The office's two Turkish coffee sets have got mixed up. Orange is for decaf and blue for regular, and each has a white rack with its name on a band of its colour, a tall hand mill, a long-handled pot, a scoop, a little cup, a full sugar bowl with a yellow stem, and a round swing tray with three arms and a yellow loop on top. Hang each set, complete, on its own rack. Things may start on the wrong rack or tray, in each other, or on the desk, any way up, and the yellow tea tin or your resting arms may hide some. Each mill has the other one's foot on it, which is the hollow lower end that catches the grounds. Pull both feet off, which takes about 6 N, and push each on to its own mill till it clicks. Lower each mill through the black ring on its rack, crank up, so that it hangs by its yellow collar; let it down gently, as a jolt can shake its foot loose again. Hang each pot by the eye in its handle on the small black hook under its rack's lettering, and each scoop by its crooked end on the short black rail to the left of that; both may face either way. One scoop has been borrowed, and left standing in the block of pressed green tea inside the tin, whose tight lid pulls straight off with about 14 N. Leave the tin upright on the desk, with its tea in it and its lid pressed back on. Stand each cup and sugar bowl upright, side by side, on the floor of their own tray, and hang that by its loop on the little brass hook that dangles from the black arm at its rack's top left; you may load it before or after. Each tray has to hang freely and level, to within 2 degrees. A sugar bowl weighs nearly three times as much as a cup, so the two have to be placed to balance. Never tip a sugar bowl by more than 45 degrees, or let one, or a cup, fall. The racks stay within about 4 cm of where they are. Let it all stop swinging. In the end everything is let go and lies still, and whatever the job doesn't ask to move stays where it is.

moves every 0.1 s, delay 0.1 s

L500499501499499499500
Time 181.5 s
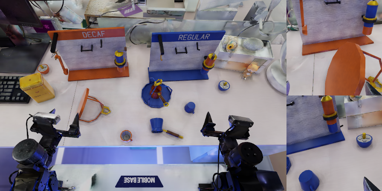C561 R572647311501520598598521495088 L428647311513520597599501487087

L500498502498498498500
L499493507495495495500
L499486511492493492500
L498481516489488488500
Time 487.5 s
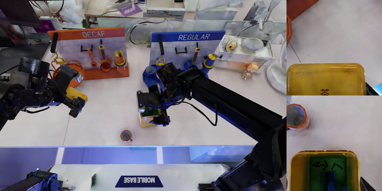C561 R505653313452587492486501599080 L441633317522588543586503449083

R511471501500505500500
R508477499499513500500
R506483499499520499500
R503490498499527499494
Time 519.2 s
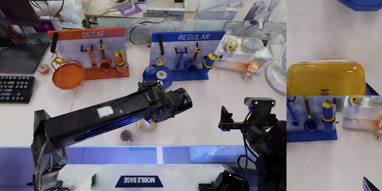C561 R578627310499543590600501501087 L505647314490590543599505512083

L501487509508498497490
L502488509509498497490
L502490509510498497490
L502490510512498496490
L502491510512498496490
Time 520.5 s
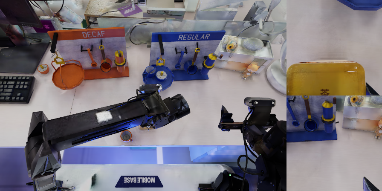C561 R578627310499543590600501501087 L506651314492587548599502511083

L501487510507498498490
L501487509507498498490
L502487509507498498490
L502487510507497498490
L501487510507498498490
L501487510507498498490
L502488510507498498490
L502488510507498497490
L501487510507498497490
L502487509507498497490
L502487509507498498490
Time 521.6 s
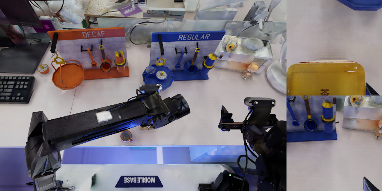C561 R578627310499543590600501501087 L506651314493587549599502511083

L502487509507497498490
L501487510507497498490
L501487510507498498490
L502488510507498498490
L502488510507498498490
L502488510507498497490
L502488510507498497490
L502487510507498498490
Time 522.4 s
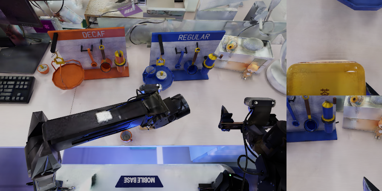C561 R578627310499543590600501501087 L506651314493587549599502511083

L502487509507498498490
L502487509507498498514
L501487510507497498505
L501487510507498498500
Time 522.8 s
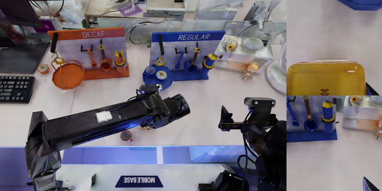C561 R578627310499543590600501501087 L506650314493587549599502511085

L501489508506498498500
L501490508506498498500
L501490508506498498500
L501488507506498498500
L501486507506498498500
L501479505506498498500
L502472503506498498500
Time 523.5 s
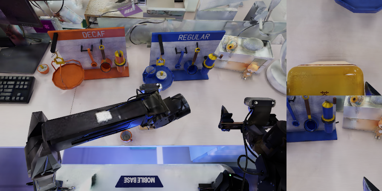C561 R578627310499543590600501501087 L506649314493587550599502512086

L496466503504498498500
L490464503503498498500
L473465505499499498500
L460467509496500497500
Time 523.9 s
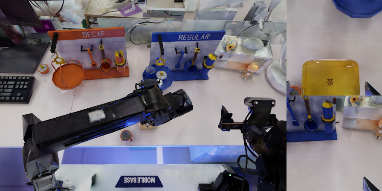C561 R578627310499543590600501501087 L504641313493587548599501511086

L446470514494502496500
L441474515493504495500
L439477516494505494500
L439479516496506493500
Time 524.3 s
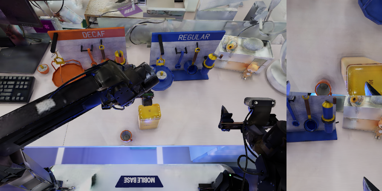C561 R578627310499543590600501501087 L483631317500593537599496510086

L441483517498508493494
L442485518501508492494
L445489520504509492489
L447490522506509492492
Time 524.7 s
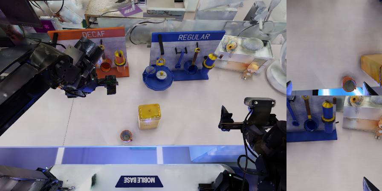C561 R578627310499543590600501501087 L459627321512595529599486504080

L449494525509509493490
L449497526511509493493
L447501528513509494489
L446503531515509495492
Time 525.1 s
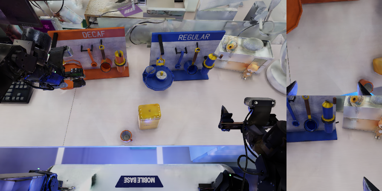C561 R578627310499543590600501501087 L438628328526591532597474496067

L445507533517509497489
L444511535519508498492
L445515536521508500489
L445516538522508501493
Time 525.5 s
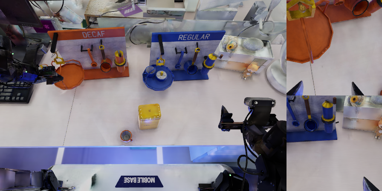C561 R578627310499543590600501501087 L417634338536583544593468484054

L446518539522507503490
L446519539523506505493
L447521539523505507490
L446521539524505508493
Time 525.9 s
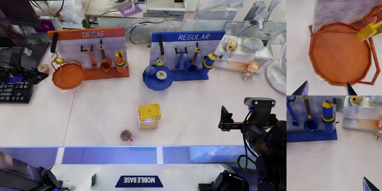C561 R578627310499543590600501501087 L398644350539571559592473471042

L446522539524504510491
L446521539524503511494
L451516537523502512495
L456513534521502512500
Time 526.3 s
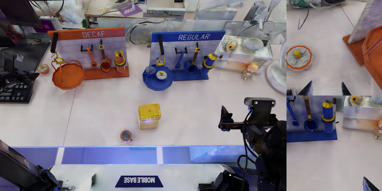C561 R578627310499543590600501501087 L379657362537558573592487463032

L468504525516501510500
L478498518512501508500
L488492511508500505500
L492491508506500504500
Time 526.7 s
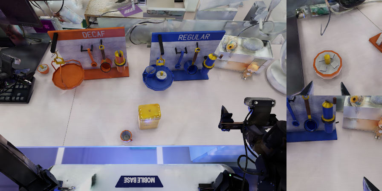C561 R578627310499543590600501501087 L370663369535549580592500460031

L495491505504500503500
L495492504503499503500
L495492504503499503500
L494493504503499503500
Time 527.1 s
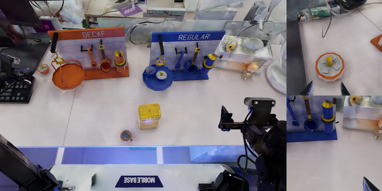C561 R578627310499543590600501501087 L369662370535548580591501460031

L495493504503499502500
L495492504503499502500
L495493504502499502500
L495493504502499503500
L495493504502499503500
L494493504503499503500
L494493504503499503500
L494492504503499503500
L495493504502499503500
L495493504502499503500
L495493504502499502500
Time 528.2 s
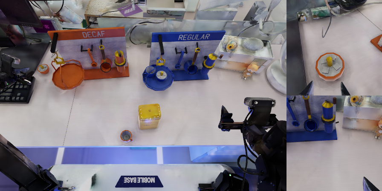C561 R578627310499543590600501501087 L369662370535548580591501460031

L494492505503499503500
L494492505503499503500
L495493504503499503500
L495492504503499503500
L494493504503499502500
L495493504502499502500
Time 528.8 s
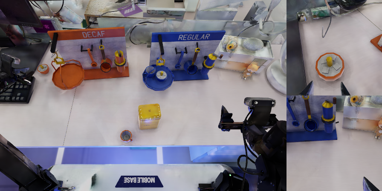C561 R578627310499543590600501501087 L369662370535548580591502459031

L495493504503499503500
L495493504502499503500
L496495507503499503500
L497497510503499502500
L501501518504499502500
L503503522504499502500
L501500520504499503500
L499498518503499503500
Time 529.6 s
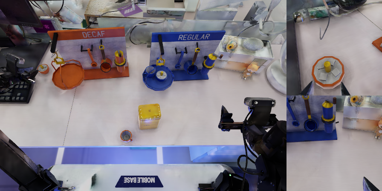C561 R578627310499543590600501501087 L372666374536547581591501458031

L496497517503498503500
L497498516503498503500
L497498514503498503500
L496496512503498503500
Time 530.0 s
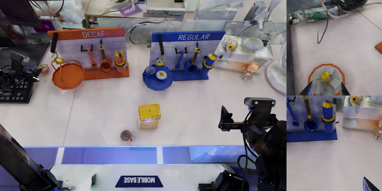C561 R578627310499543590600501501087 L374668378537546580590501457031

L496495512503497503500
L496495512503497503500
L496495513503498503500
L496494511503498503500
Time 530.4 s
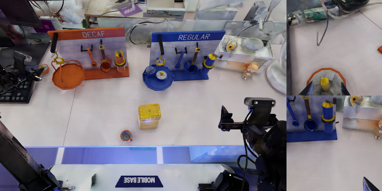C561 R578627310499543590600501501087 L374669380537546581591502458031

L495493509503498503500
L494493507503498503500
L494493507502498503500
L494492507502498503500
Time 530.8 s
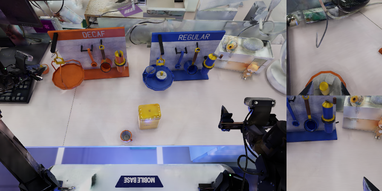C561 R578627310499543590600501501087 L375670381537546581591502458031

L494492506502498503500
L494494505502498503500
L494494505503498503500
L494493505503498503500
L494493505502498503500
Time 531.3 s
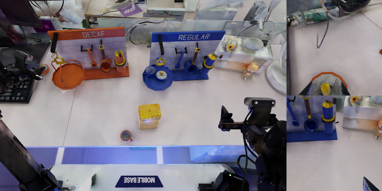C561 R578627310499543590600501501087 L375669382537546581591502458031

L495494505502498503500
L495494505502498503500
L494493505502498503500
L494493505502498503500
L495493505502498503500
L494493505503498503500
L494493505503498503500
L495493505503498503500
